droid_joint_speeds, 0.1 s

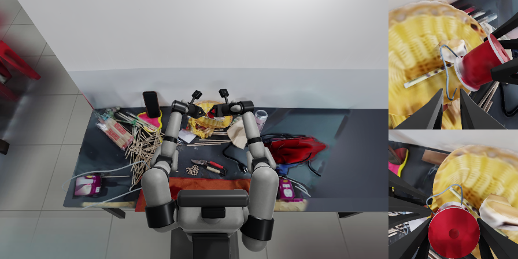R joints -24 9 -8 -89 34 73 -14, 589 -63 142, 41 57 -71, 38 -82 -44, 48. L joints -25 -2 -9 -81 -16 65 -63, 589 3 120, 21 -69 -69, -65 -63 43, 17. Camera -145 35 1221, 50 1 -87, -1 -100 -2

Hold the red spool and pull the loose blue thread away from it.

[0.00, 0.00, 0.00, 0.00, 0.00, 0.00, 0.00, 0.59, -0.01, -0.02, 0.00, 0.03, -0.01, 0.00, 0.01, 0.82]
